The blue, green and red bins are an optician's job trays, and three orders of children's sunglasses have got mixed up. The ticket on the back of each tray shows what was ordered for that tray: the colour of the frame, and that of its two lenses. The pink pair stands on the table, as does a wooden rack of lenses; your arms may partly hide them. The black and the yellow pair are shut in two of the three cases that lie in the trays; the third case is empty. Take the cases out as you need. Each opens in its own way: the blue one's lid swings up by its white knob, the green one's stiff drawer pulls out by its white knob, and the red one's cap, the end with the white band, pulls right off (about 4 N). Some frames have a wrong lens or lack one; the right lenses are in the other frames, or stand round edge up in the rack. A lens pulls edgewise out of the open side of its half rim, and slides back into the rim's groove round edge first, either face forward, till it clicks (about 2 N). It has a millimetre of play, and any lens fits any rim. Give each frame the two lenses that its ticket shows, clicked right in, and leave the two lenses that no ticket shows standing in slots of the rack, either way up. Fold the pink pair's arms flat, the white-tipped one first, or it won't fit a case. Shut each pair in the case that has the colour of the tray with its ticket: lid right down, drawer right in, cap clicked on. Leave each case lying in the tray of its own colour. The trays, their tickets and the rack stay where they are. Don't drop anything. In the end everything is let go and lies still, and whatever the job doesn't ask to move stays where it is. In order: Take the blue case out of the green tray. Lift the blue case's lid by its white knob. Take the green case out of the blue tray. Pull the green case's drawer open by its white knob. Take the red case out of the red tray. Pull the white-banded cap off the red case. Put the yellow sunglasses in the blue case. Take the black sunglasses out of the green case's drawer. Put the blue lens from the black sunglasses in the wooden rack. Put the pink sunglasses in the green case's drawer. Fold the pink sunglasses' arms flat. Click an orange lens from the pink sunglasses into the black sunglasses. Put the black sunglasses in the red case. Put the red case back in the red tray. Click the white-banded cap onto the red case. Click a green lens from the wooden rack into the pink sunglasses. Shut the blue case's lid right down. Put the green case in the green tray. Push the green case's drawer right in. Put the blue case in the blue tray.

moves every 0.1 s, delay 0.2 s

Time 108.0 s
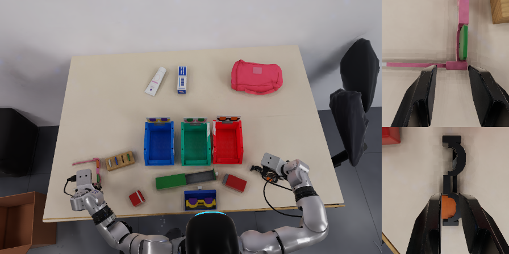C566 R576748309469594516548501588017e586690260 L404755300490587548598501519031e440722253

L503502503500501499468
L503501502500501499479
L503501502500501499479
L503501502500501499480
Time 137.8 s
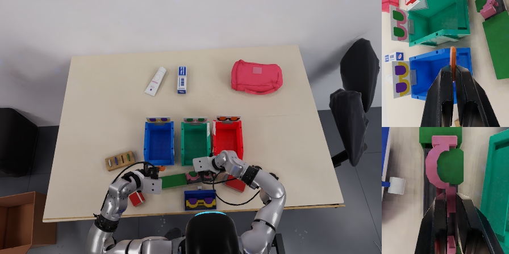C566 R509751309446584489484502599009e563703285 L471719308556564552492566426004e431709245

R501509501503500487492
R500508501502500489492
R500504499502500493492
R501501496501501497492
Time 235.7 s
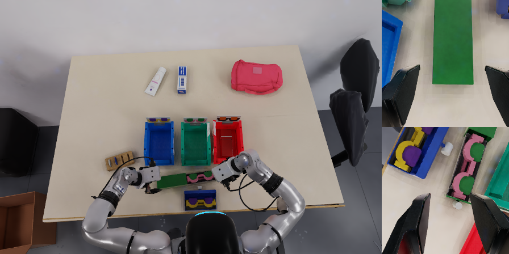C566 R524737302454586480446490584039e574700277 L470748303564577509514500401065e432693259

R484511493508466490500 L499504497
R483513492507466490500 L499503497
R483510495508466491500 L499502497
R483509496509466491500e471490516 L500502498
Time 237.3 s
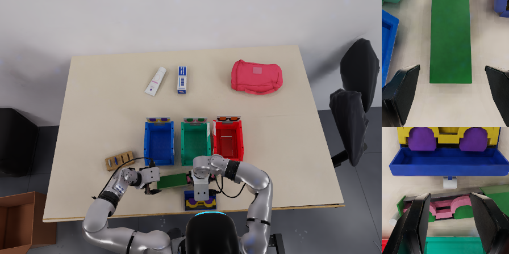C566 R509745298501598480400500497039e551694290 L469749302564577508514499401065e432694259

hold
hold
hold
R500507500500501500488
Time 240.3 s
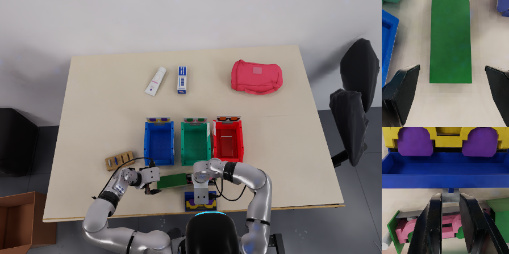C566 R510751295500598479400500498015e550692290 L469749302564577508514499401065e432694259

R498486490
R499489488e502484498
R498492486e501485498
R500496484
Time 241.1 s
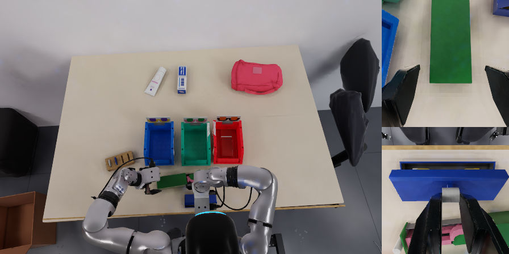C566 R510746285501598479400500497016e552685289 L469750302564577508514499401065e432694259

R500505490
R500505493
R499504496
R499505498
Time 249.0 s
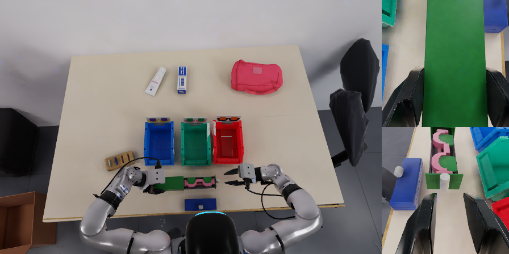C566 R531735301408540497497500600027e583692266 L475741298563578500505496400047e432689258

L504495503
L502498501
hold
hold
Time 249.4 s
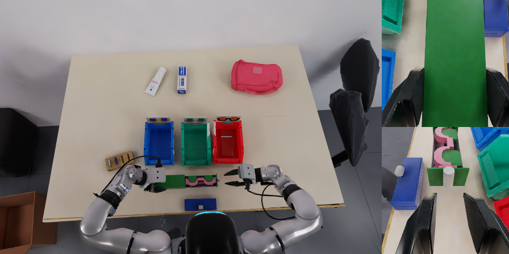C566 R531735300408540497497501600027e583692266 L476740299564577502504499400047e432689258

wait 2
R492502499
R483503499499500501500
R478503498 L504500500
R477502498 L508500500
R478501498 L511500500
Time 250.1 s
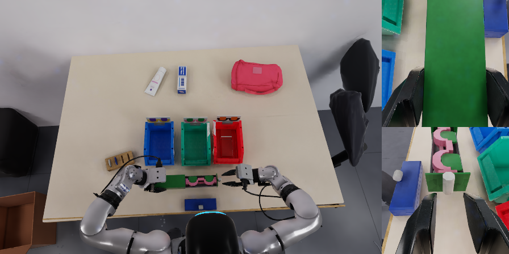C566 R528736300408538497498503600027e583692266 L476739299564577501504498400047e432689259

R477500498 L512499500
R476500498 L513499501
R476500498 L513499501
R476500498 L513499501
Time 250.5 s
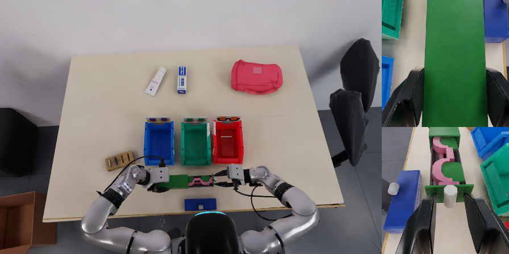C566 R520736300408538498499504600027e581693269 L479740300564577501505498400047e432690260

R476499498 L512499500
R484499498 L509498500
R486499498 L508498501
R486498499 L509498501
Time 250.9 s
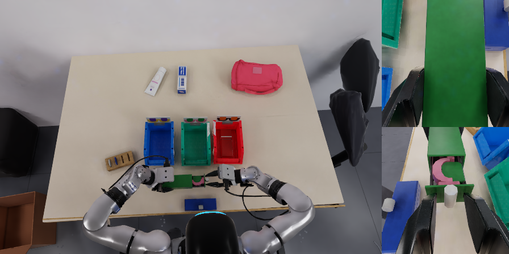C566 R513736299408538497499504600027e580694272 L483740300564577501505497400047e433691262

R485497498502498500500 L510498501
R487497499502498500500 L506498500
R488497499502498500500 L503498500
R489497499502498500500 L502498501
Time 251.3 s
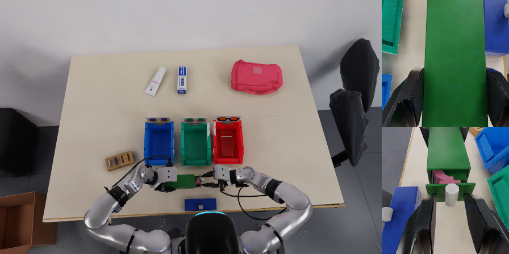C566 R509737299408539498499504600027e578694274 L485740300564577501505497400047e433691263

R489497499502498500500 L502498501
R489497499502498500500 L502498501
R489497499502498500500 L502499500
R492496499 L501499500
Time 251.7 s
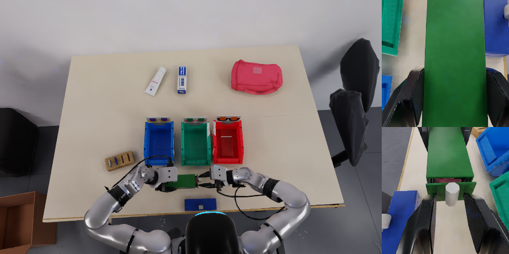C566 R506737299408540498499504600027e577695275 L485740300564577501505498400047e433691263

R495496500
R496495500502498501500
R496495500502498501500
R496496500502498501500
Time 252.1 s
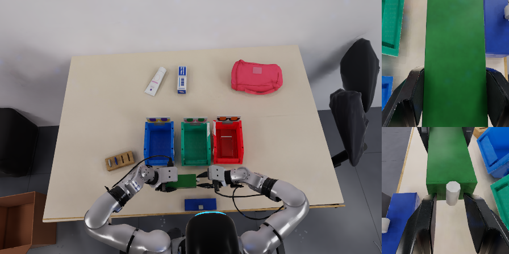C566 R506737299408540497499504600027e577695275 L485740300563577502505498400047e434691263

R496496500502498501500
R496496500
R496496500
R496497499
R497497499
R498497499
R498497499
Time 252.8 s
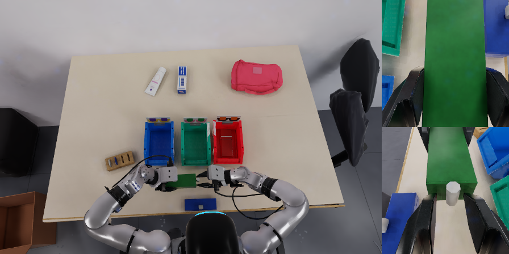C566 R505737299409541497498503600027e576695276 L485740300563577502505498400047e433691263

R498498499
R498498499
R498498499
R498498499
R498498499
R498498499
R498498499
R498498499
R497498499
R495498499
R495498499
R496498499
R497497499 L502500499
R497497499 L502500499
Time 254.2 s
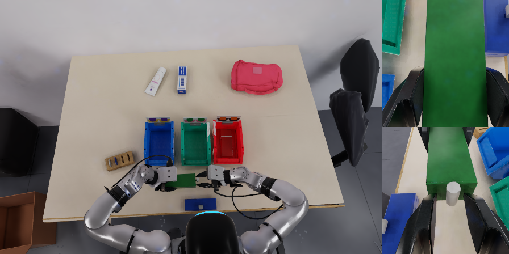C566 R505737299409541497498503600027e577694276 L485740300563577502505498400047e433691263

R497497499 L502500499
R497497499 L502500499
R497497499 L502500499
R497497499 L502500499
R497497499 L502500499
R497497499 L502500499
R497497499 L502500499
R497497499 L502500499
R497497499 L502500499
R506496499 L502500499
R514494499 L503500499
R529491502499505500500 L502501499
R543493505497511496500 L499502499
R552495508494520491500 L496502501
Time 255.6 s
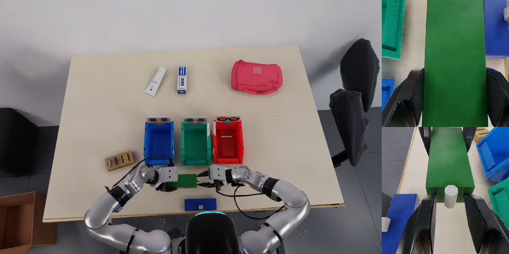C566 R508734300408538498498500600027e579692272 L487739300565576501503499400047e434691263

R553495509492526489500 L496502501
R543499507491523490500 L500502505501492500490
R532503504492518492500 L505501510502486498490
R518507501493511495500 L511500514502478496490
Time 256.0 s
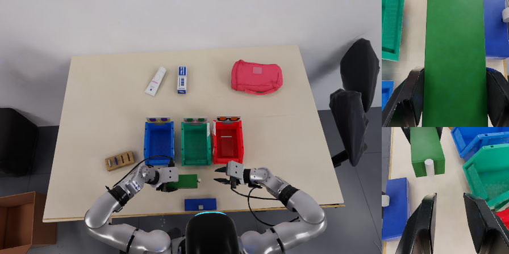C566 R525729304414547519523502597027e584686263 L486739301564576504506500400047e434692263

R512507499495507497500 L515500518503473495490
R507507499496504498500 L517500519503471495490
R508507499496503498500 L517500520503470495490
R508507500496503498500 L516500520503470495490
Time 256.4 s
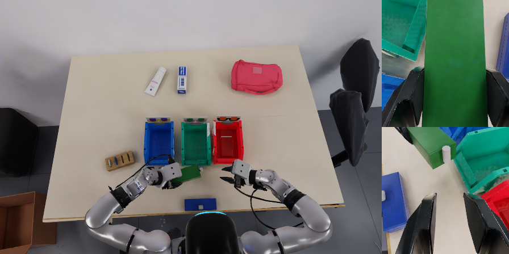C566 R528729304417550523529503596027e585684259 L491740307564572527536503407047e434694265

R508507500497503498500 L515500519503470495490
R506506499497503499500 L515500520503470495490
R504504499498502499500 L515499520503470495490
R503503500 L514499521504469495490
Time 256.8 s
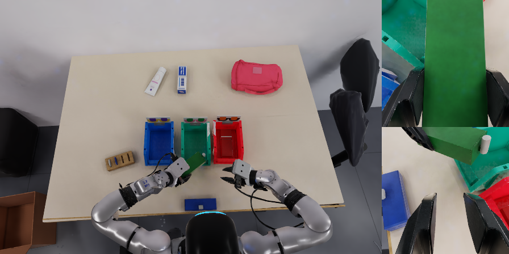C566 R528730304418552523530505595027e585684259 L496740313555568549564504423047e437699268

R502501500 L512498523505468495490
L512498523504468495490
L511500522504468496490
L506501517503475497490e531527508
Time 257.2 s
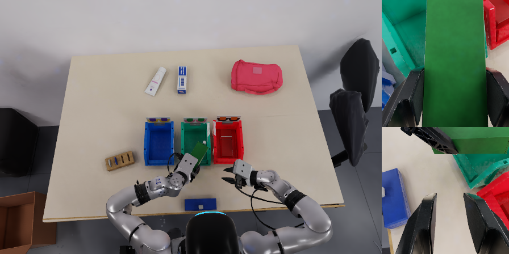C566 R529730304418553524531506595027e585684259 L502739320537562570588502452047e445708275

L503499514504481499490e524520503
L498496511504489500490
L499495506504496500490
L499495503503499500490
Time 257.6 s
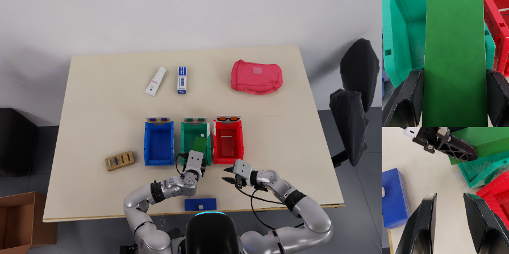C566 R529730304418553524531506595027e585684259 L506741325517560579598500479047e455717278

L501496502
L501496501
L501496501
L501497501
L502497500
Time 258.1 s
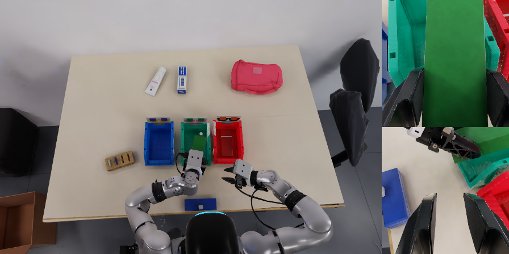C566 R529730304418553524531506595027e585684259 L505740326516559579598500480047e455717278

L501498500
hold
hold
hold
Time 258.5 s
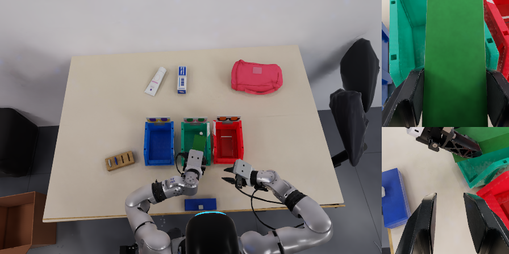C566 R529730304418553524531506595027e585684259 L505740326516558580598500480047e456717279

hold
L500502509494496501490
L499505517487492502490
L497511522481490503490
L494515521479489503490
L494518516483491502490e521499507
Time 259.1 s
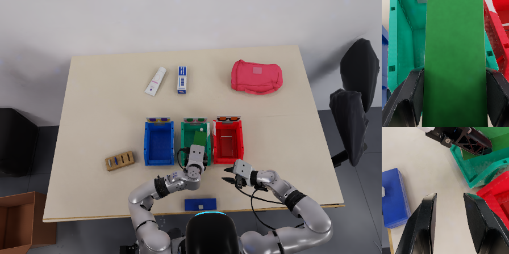C566 R529730304418553524531506595027e585684259 L506739330512563577599500485047e459715281

L495520510488493501490e518507501
L495523505494497501490
L494524503498498502490
L497519500
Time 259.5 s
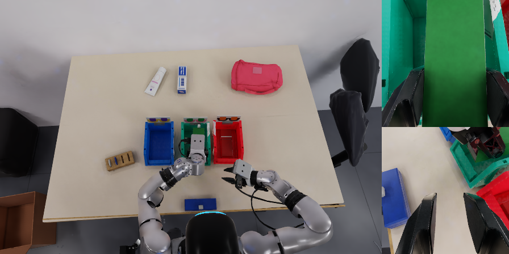C566 R529730304418553524531506595027e585684259 L505744336504575565600499495047e466714284

L500517500
L500516500e506511494
L500517500e507512493
L499513501
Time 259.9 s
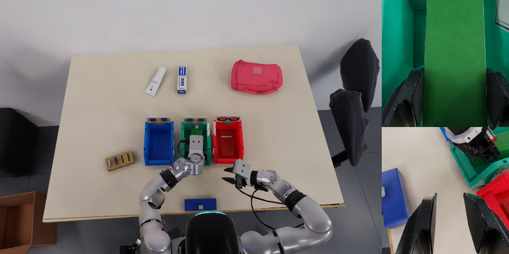C566 R529730304418553524531506595027e585684259 L504751336502576565600500496047e467717283

L497508502
L499510500
L501511499
L501512499
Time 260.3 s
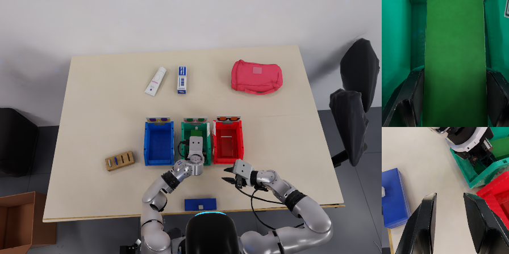C566 R529730304418553524531506595027e585684259 L504754337502576565600500496047e468719282

L501511499
L501508498
L501505498
L501504497
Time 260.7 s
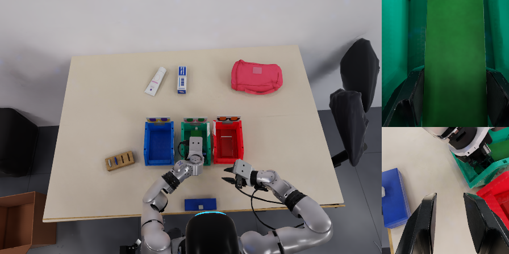C566 R529730304418553524531506595027e585684259 L504756338502576565600500497047e469720282

L501504497
L501504497
L501503498
L501502499
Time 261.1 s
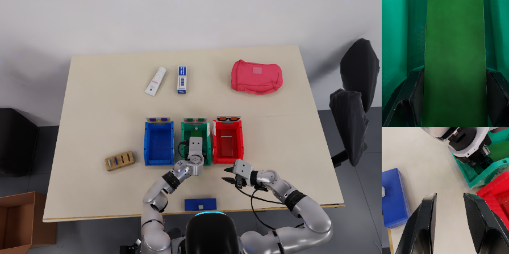C566 R529730304418553524531506595027e585684259 L504757337502576565600500496047e469720282

hold
L500500500500500500514
L500500500500500500511
L500500500500500500509
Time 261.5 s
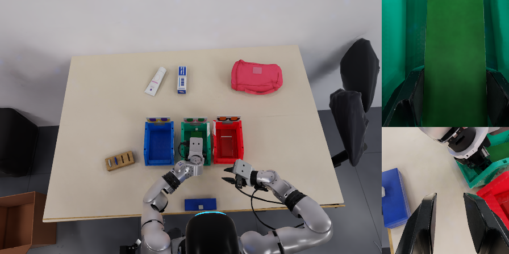C566 R529730304418553524531506595027e585684259 L504758337502576565600501496047e469720281

hold
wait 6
L500491493
L500481486
L500471479505504498500
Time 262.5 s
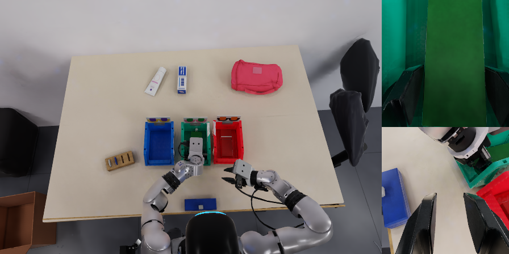C566 R529730304418553524531506595027e585684259 L504757337501576565600502496057e468720281

L499466477510507498500
L499468477512513498500
L500472478512517498500
L497483477507524499500e471499487
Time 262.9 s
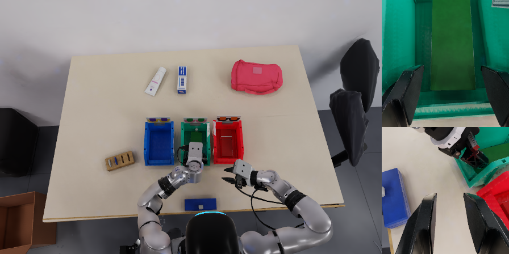C566 R529730304418553524531506595027e585684259 L504747329508570571599501488057e462721278

L497491476501530500500e470493488
L494496477498532502505
L493498476497533503505
L494500473496533503500
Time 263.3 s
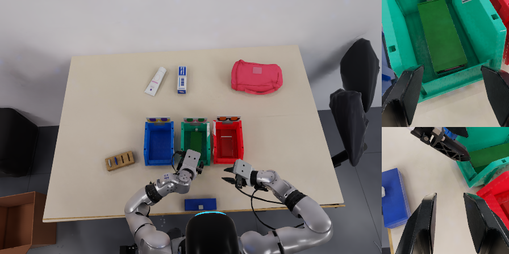C566 R529730304418553524531506595027e585684259 L502743322530567568590503457059e452719274

L492501472497532504500
L492504465497532503500
L490506460497532503500
L491509454497532504500
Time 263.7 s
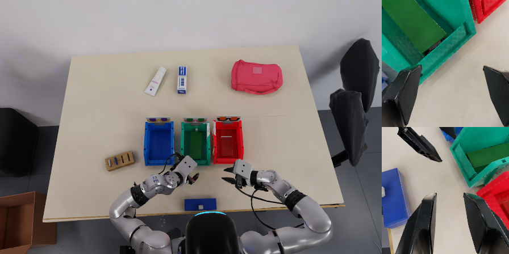C566 R529730304418553524531506595027e585684259 L500743313550571550569503427061e443713270

L492510451498532503500
L493511449498533503500
L492510449498533503500
L495508460498526502500
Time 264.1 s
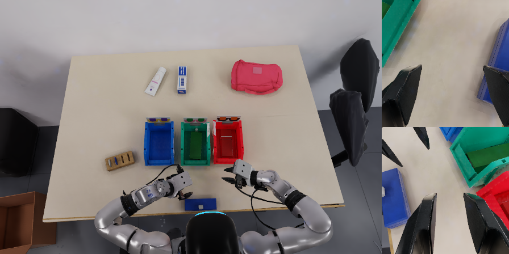C566 R529730304418553524531506595027e585684259 L496747294562575520530501405061e435705263

L495507470498519502500
L497504484499510501500
L497503493500503501500
L498502498
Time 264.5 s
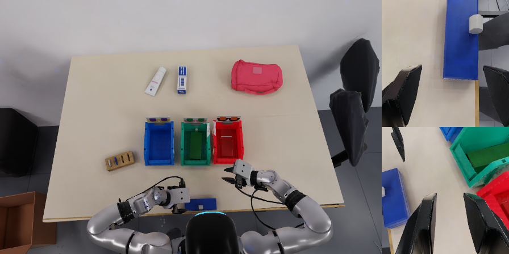C566 R529730304418553524531506595027e585684259 L496748284564577503505500400061e433702259

L497503499
L496503500
L496503500
L498502500
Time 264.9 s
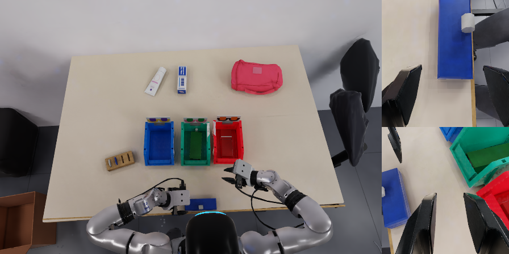C566 R529730304418553524531506595027e585684259 L496748283564577502503500400061e432702258

L498501501
hold
hold
hold
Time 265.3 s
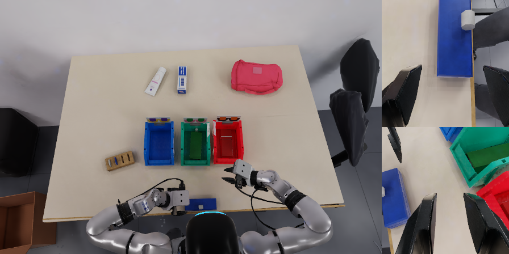C566 R529730304418553524531506595027e585684259 L495749282564577502504500400061e432702258

hold
L507507499500501500492
L512514497499501500492
L510514498500501500495
L507513499
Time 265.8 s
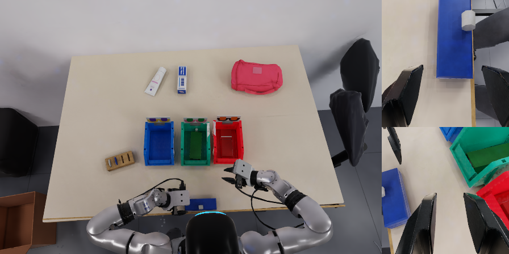C566 R529730304418553524531506595027e585684259 L497751282565576501503499400055e433703259

L508511500
L510511498
L506508499
L505506500
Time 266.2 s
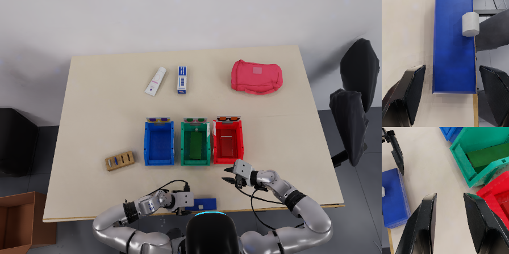C566 R529730304418553524531506595027e585684259 L500755282565576501503499400054e435708261

L505506500
L506506500
L506506500
L507506500
